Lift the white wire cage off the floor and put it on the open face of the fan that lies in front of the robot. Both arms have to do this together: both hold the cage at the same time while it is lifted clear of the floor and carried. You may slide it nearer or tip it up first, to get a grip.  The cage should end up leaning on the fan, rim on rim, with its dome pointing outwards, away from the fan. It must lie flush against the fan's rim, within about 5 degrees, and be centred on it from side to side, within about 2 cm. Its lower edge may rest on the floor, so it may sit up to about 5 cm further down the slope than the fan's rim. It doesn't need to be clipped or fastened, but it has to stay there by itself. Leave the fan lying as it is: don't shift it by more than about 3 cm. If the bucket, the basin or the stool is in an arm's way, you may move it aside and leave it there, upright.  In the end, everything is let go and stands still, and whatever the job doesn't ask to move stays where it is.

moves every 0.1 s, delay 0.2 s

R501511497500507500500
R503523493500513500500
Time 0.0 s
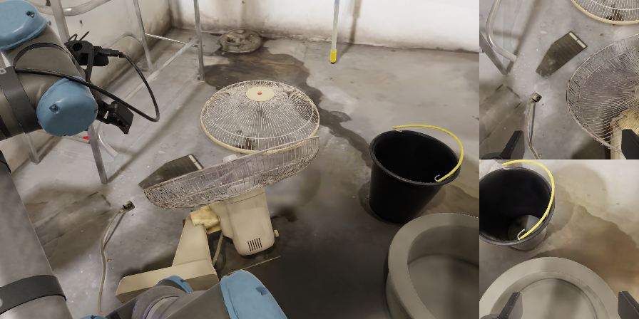C541 R649613377506589546599500487088 L428613405506588546599500486088

R505542487500524500500
R507553483500531500500
R508564480500537500500
R509566479501539500500
R509568479501539500500
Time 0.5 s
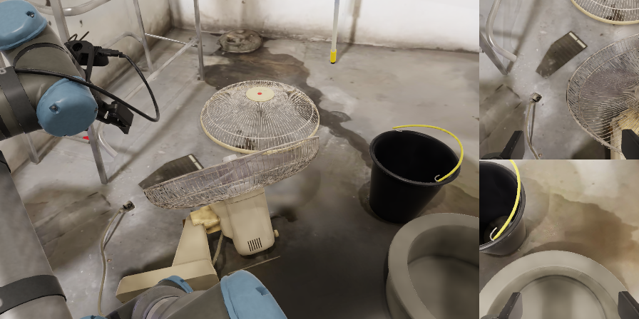C541 R651629372520589542590500456088 L428613405506588546599500486088

R508567479501539500500
R508568479500539500500
R508567478500540500500
R509566482500534500500
R509563486500527500500
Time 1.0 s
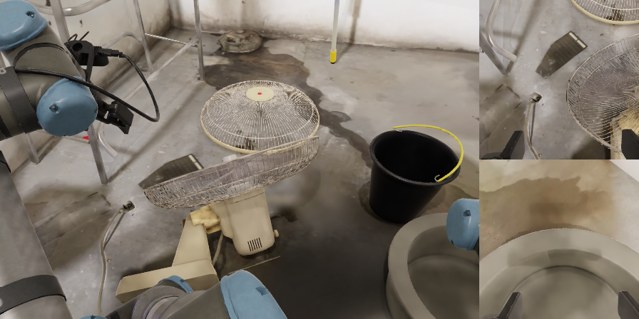C541 R655660362541588522547500412088 L428613405506588546599500486088

R508551493500514500500
R508540498500506500500
R506526501
R505521501
R502510500
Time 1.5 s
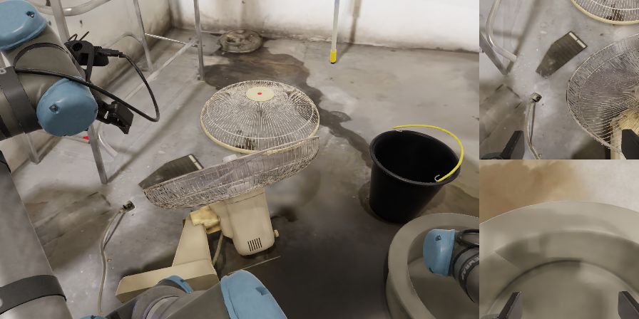C541 R658684358546588509519500402088 L428613405506588546599500486088

R501505499
hold
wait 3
R505504501
R511508503
R520515505
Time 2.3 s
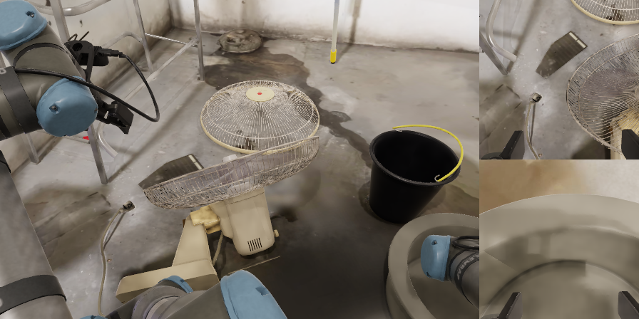C541 R659688358546588509519500402088 L428613405506588546599500486088

R526518506
R528514506
R527508506
R529501508
R534500509
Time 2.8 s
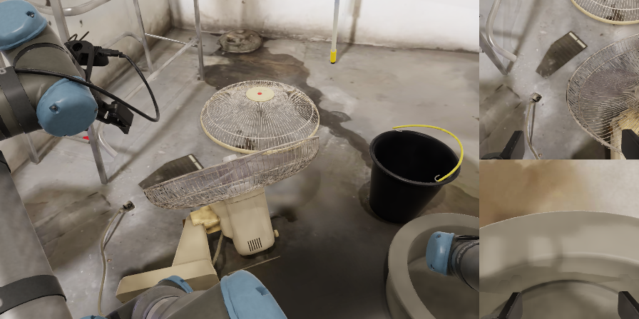C541 R669694360546589509519500402088 L428613405506588546599500486088

R543499511
R549500511
R555500512
R557500513
R500500500
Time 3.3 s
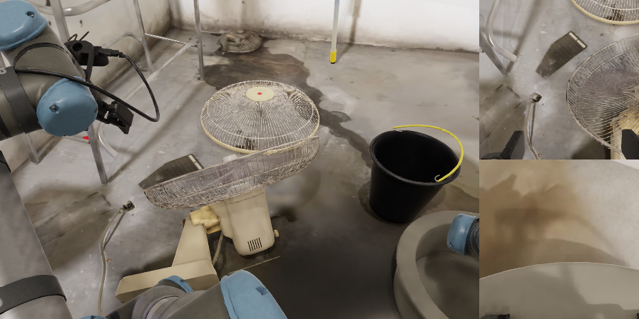C541 R684694363545589509519500402088 L428613405506588546599500486088

R500500500
R461498492
R510496505
hold
hold
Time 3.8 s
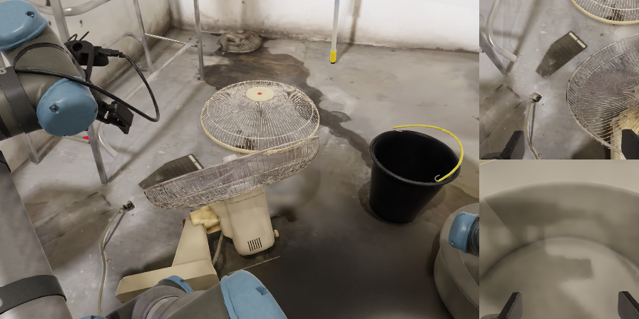C541 R686694364546588509519500402088 L428613405506588546599500486088

hold
R502500503500498500500
R504500507500496500500
R507499514500493500500
R509499518500491500500
R511498521500490500500
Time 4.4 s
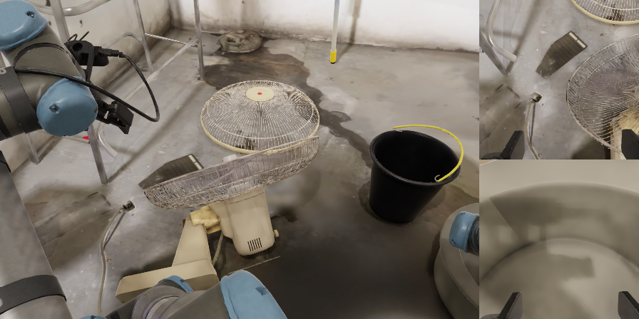C541 R686694365545589511522500403088 L428613405506588546599500486088

R511499522500489500500
R511498523500489500500
R511499523500489500500
R511498523500489500500
R511499523500489500500
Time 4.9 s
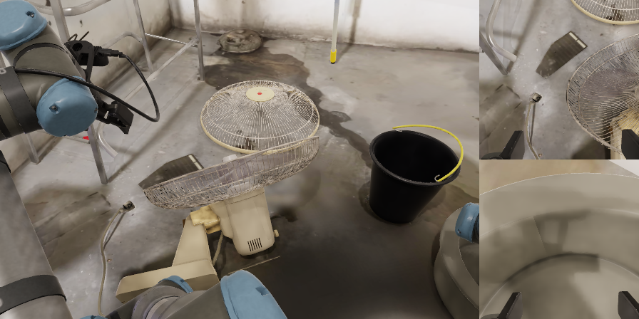C541 R691693374543589517538500407088 L428613405506588546599500486088

R511498523500489500500
R511498523500489500500
R511498522501489500500
R511499522501489500500
R510499520500490500500
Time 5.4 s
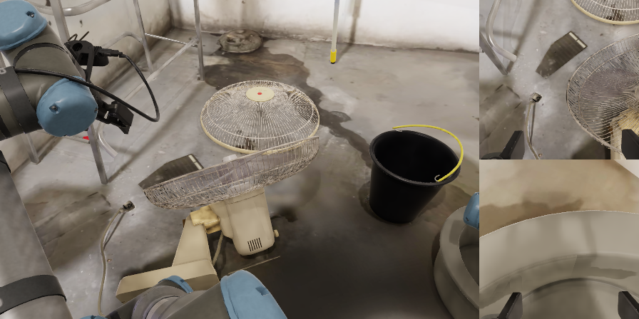C541 R696693385539589524553500415088 L428613405506588546599500486088

R509499519500490499500
R507499514500493499500
R505499510500495500500
R499490503501498499500
R494483496
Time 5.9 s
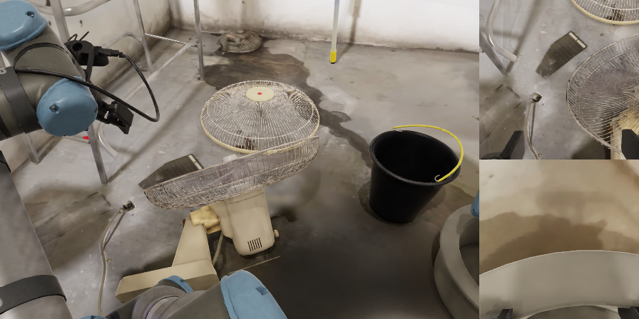C541 R700693393536588530565500424088 L428613405506588546599500486088

R482469490503499497500
R474461487504499496500
R452464489505498493500
R437473493506497492500
R425481497506496491500
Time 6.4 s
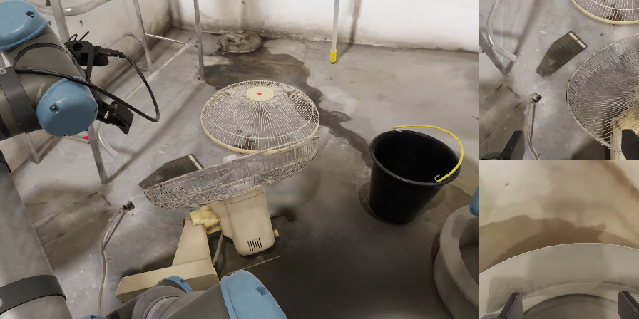C541 R693682390538586534567500426088 L428613405506588546599500486088

R425482498507495491500
R425486501506495491500
R425489503506496492500
R426495509505497493500
R427498513506497494500
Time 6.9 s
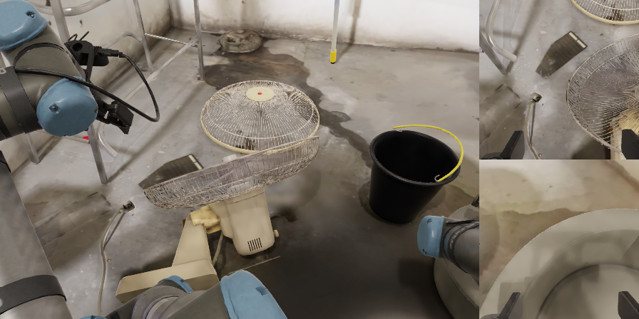C541 R659673390547576544571497430088 L428613405506588546599500486088

R430506520505497495500
R433510524504498496500
R436517529503499497500
R438519531503499498500
R443522533504499499500
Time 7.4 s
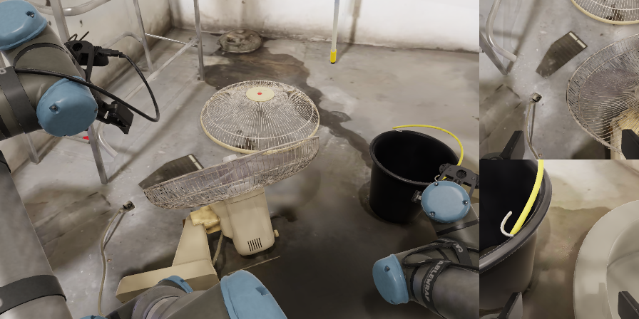C541 R627675398551569552574495433088 L428613405506588546599500486088

R447522534505499499500
R461524531505500499500
R471524527506500498500
R484519520505500499500
R488515515504499499500
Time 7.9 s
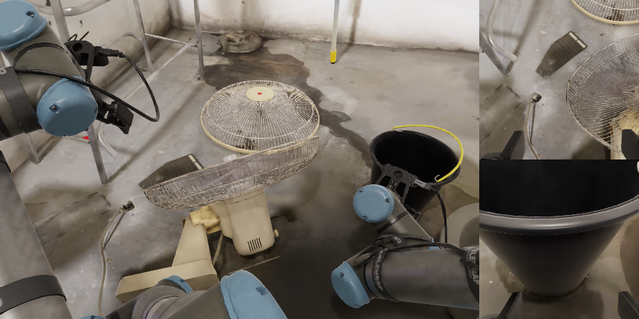C541 R605685413552564556574498433088 L428613405506588546599500486088

R495507508
R498503503
hold
hold
hold
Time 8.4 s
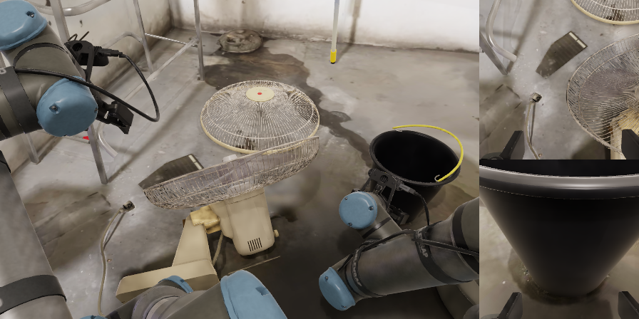C541 R601690418553561559575500434088 L428613405506588546599500486088

hold
R503500490500507500500
R506502480500513500500
R510503463501524500500
R513504453501530500500
R515504443501536500500
R516505440501538501500
R516506438501539501500
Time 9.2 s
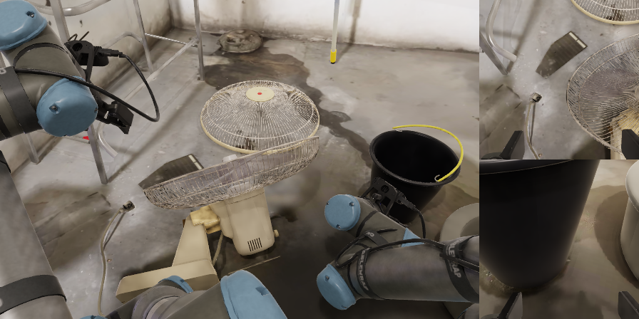C541 R605692404569560540551499414088 L428613405506588546599500486088

R516506438501539500500
R520507445500534500500
R524507452500529500500
R528506471500517500500
R529505485500507500500
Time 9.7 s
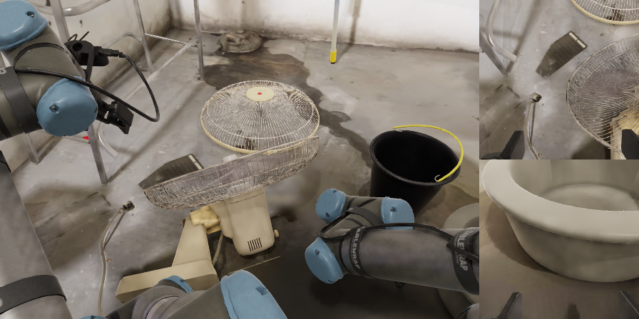C541 R612695376580560496495500400088 L428613405506588546599500486088

R527503496
R524502497
R520500497
R520501497
R522500497
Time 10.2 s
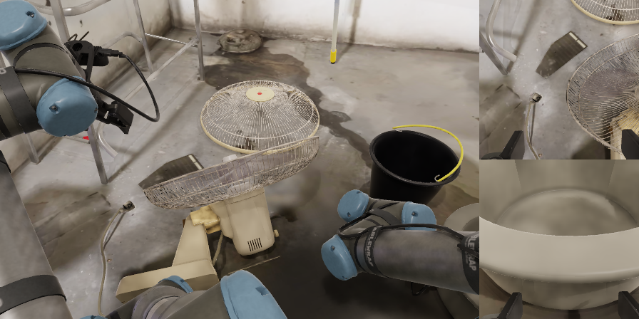C541 R624696370579561488485500401088 L428613405506588546599500486088

R524501497
R523500497
R520500497
R515500498
R512500498
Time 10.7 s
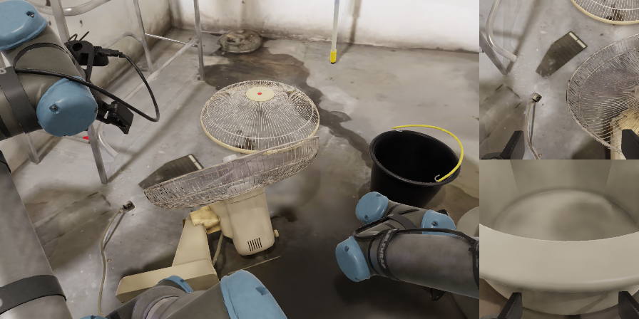C541 R634696369579561488485500401088 L428613405506588546599500486088

R506500499
R503500499
hold
hold
R492500507500496500500
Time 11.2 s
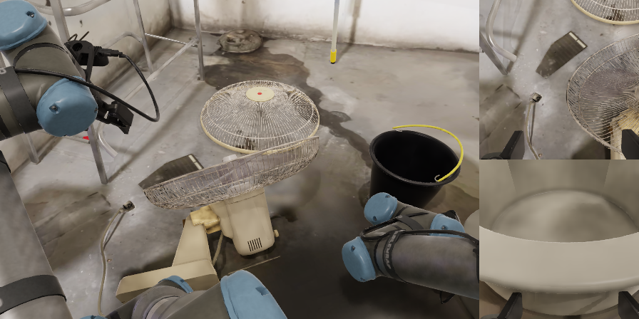C541 R637696368579561488485500401088 L428613405506588546599500486088

R483500514500491500500
R467499527500482500500
R459498534500476500500
R454498545500470500500
R455498550500467500500
R457499555500464500500
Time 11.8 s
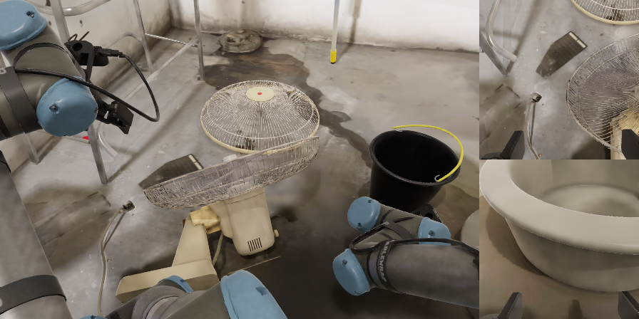C541 R626696378579561507509500400088 L428613405506588546599500486088

R457499555500463500500
R458499556500463500500
R458499556500464499500
R478500551500471499500
R497501546499478499500
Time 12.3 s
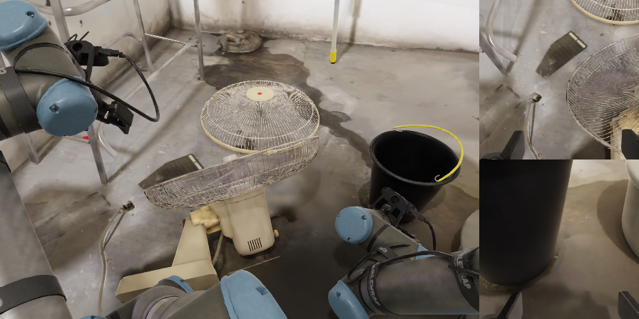C541 R606695404563561549561501421088 L428613405506588546599500486088

R515501537499488500500
R520501532500493500500
R520501525
R518501523
R517500525
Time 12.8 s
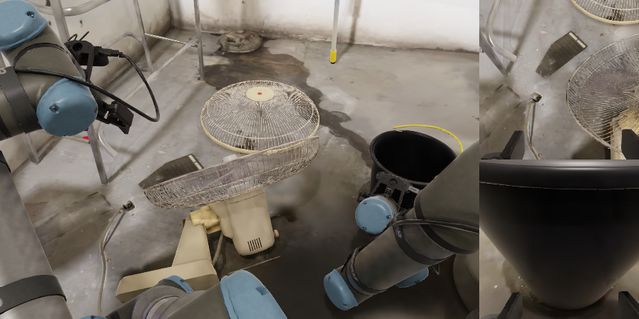C541 R608695422548560564580500440088 L428613405506588546599500486088

R520500528
R522500533
R524501535
R525501537
R526501538
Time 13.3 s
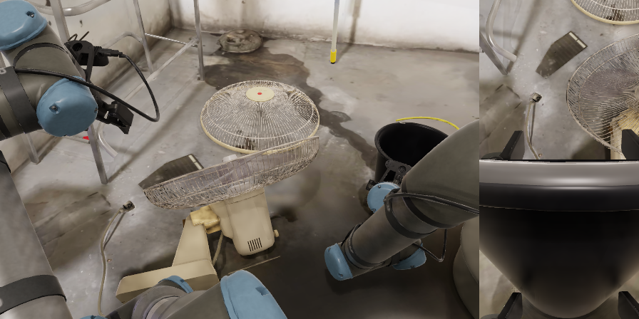C541 R617695435548560564580500440088 L428613405506588546599500486088

R526500538
R527501538
R527501538
R527501538
R527501538
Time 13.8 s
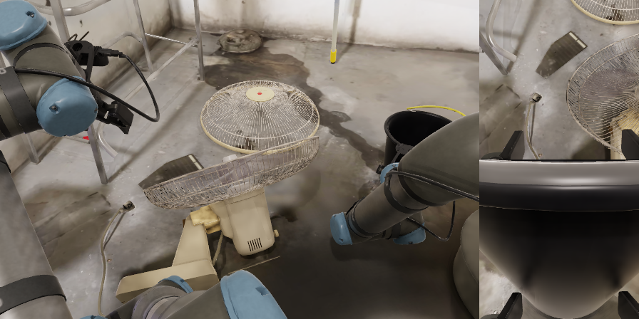C541 R629695451548560564580500440088 L428613405506588546599500486088

R527501538
R527502538
R527501538
R526502538
R527501538
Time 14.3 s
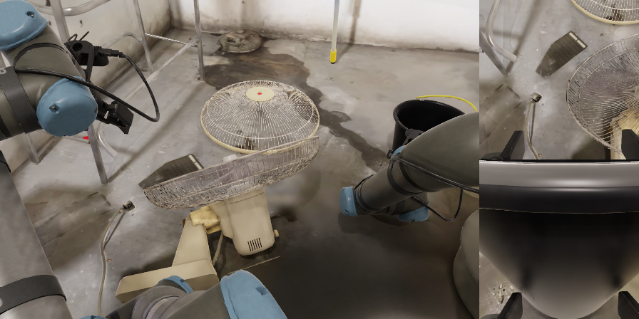C541 R642695468548560564580500440088 L428613405506588546599500486088

R527502538
R527501538
R526501538
R527501538
R527502538
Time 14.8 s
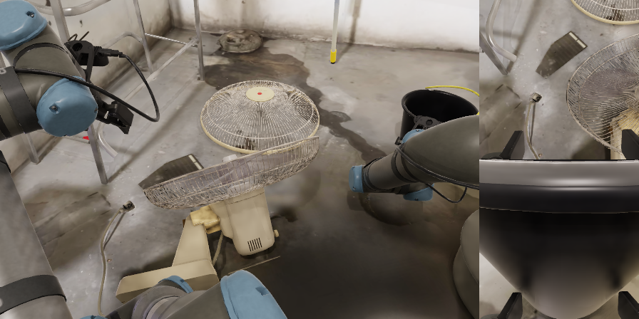C541 R655695486548560564580500440088 L428613405506588546599500486088

R527502538
R527502538
R527502538
R525502534
R522502530
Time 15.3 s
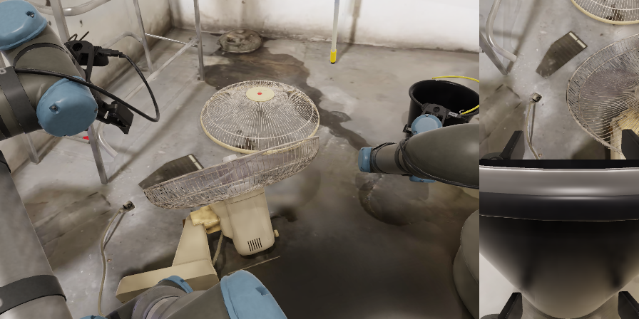C541 R667695503548560564580500440088 L428613405506588546599500486088

R516502522
R512502517
R506502509
R503502504
hold
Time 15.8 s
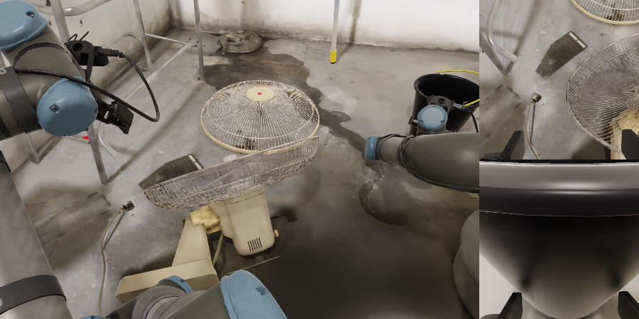C541 R676695514548560564580500440088 L428613405506588546599500486088

hold
hold
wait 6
R495498493500499500500 L504507509
R490496486500498500500 L509513519500500499500
R475494480500496501500 L517526536500499498500
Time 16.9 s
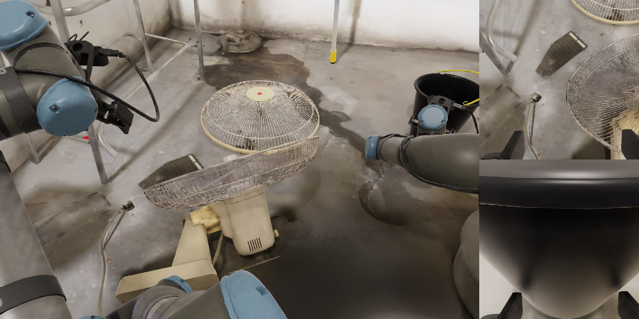C541 R676696514547560564580500440088 L428613406506588546599501486088

R464490480501494502500 L521532545499499497500
R451492498502494505500 L526540554499499497500
R446493516504494507500 L526541556499499497500
R443496532504495509500 L528542557500498497500
R443499532504495509500 L527542557499498497500
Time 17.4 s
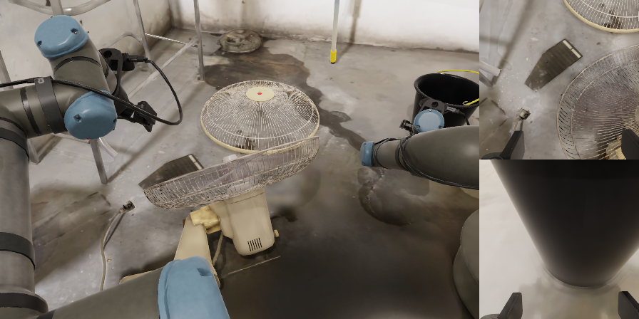C541 R662694509540561568584504446088 L436626423508588546599497487088

R445499533504495509500 L528542557499499497500
R445499532504495509500 L527541558499499497500
R447500531504495509500 L527540558500499497500
R447500531504495510500 L527540558500498497500
R449500530504495510500 L527541557500499497500
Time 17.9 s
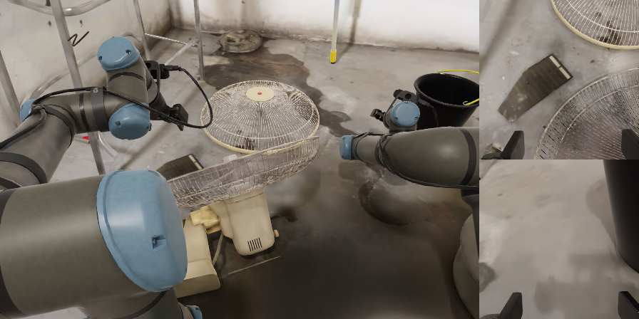C541 R637693524526561575587520454088 L450645449511588545599492490088

R449499530504494511500 L527541557499499497500
R450499529505494510500 L527541557499499496500
R451499528505494511500 L527540557499498495500
R452499528505495511500 L527540556499497493500
R452499528505495511500 L527539555499496492500
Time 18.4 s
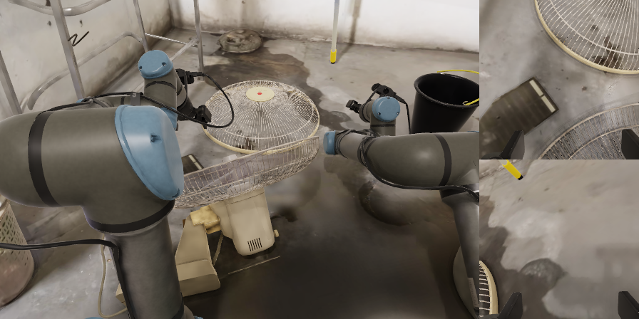C541 R615692539510558581586537464088 L462663475515588545599487492088

R452500528505494510500 L527539555499495489500
R452500528505494510500 L527539554499495487500
R452499528504494511500 L526538553498494483500
R452499528504495511500 L526538552497493480500
R456499525504495510500 L524534548497492479500
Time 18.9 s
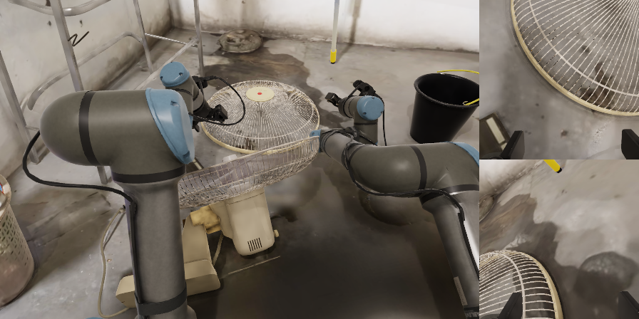C541 R593692552493550586581553475088 L475681500526586544596471499088

R461500522504495509500 L521531543498492480500
R471501516503496507500 L515523532498494485500
R478500512502497505500 L511518524498495489500
R488501506 L505509512499498495500
R494500503 L502504505
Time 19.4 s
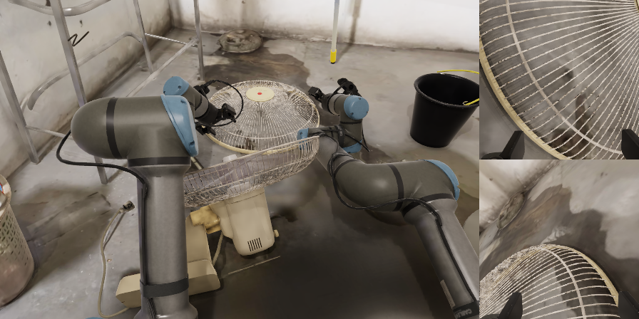C541 R577691563480543588574565485088 L485694519545577544583445511088

hold
hold
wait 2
R499507501 L500507500
R500512502500501500500 L501513501
R501520503500502500500 L501522501
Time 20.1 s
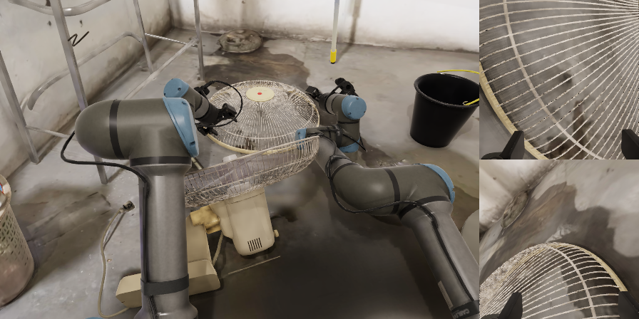C541 R574692564479542588573566486088 L486696521547576545581443512088

R501523504 L502526501
R500522504500502500500 L502525501
R500519503 L503522501
R497511501 L504513503
R494505501 L505506505
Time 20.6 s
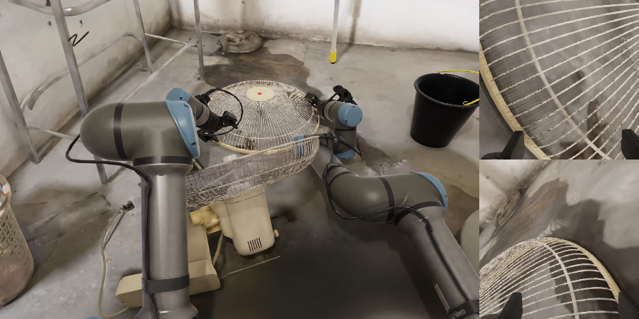C541 R575700566481542589573566484088 L486705522547576545581443512088

R493500501 L506500505
R493500501 L506501503
R494500500 L505500501
R492500499 L505500500
R491499499 L506499499
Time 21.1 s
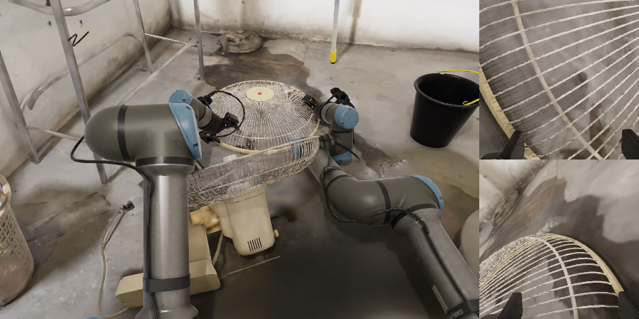C541 R573702566482542589573566483088 L488707523547576545581443512088

R490499499 L506499499
R490499499 L506499499
R490499499 L506499499
R490499499 L506499499
R490499499 L506499499
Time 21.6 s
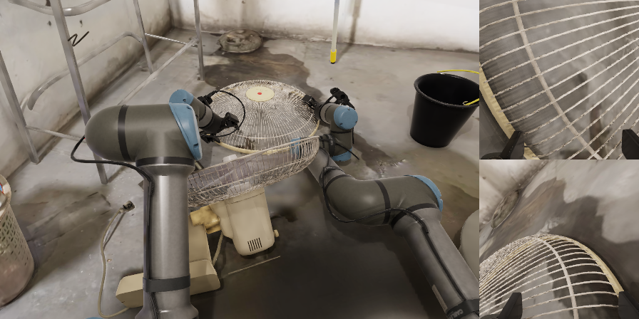C541 R573702566483542589573566483088 L488707524546577545581443513088

R490499499 L506499499
R490499499 L506499499
R490499499 L506499499
R490499499 L506499499
R490499499 L506499499
R490499499 L506499499
R490499499 L506499499
R490499499 L506499499
R490499499 L506499499
R489499499 L507498499
R488499498 L508498499
R487497499 L508496499
R487496499499499500500 L508494499499501499500
R500500500500500500500 L500500500500500500500
R500500500 L500500500
R503504500 L503505499
R503505500 L503506498
R501504499 L502505499
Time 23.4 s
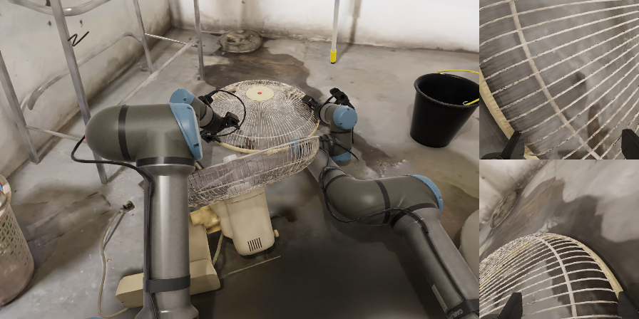C541 R573703566483543589573566482088 L488707524546576545581443513088

L502502499
L502502499
L501501499
L501501499
R499499498500498500500 L502501499
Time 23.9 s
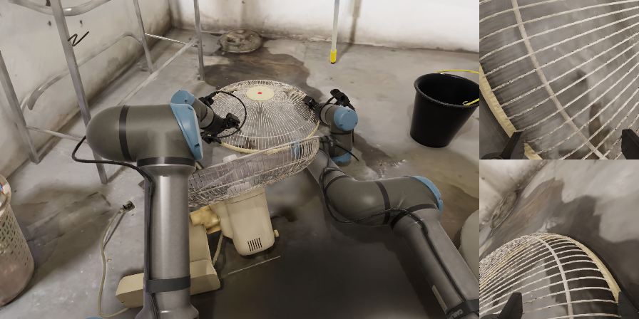C541 R574703566483542589573566483088 L489708523546577545581443513088

R498497496500496500500 L503501499499499499500
R495497497500496500500 L504501500
R494497499 L505501501
R493497500 L506500501
R492499499 L506500499
R491499499 L507499498
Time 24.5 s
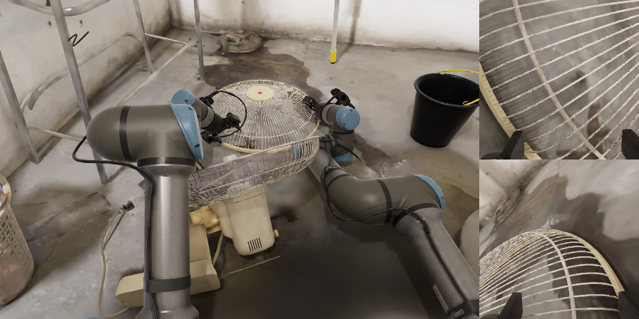C541 R573703565480542588574566485088 L489707524546577545581443514088

R490498499 L507499498
R490498499 L507499498
R490498499 L507499498
R490498499 L507499498
R490498499 L507499498
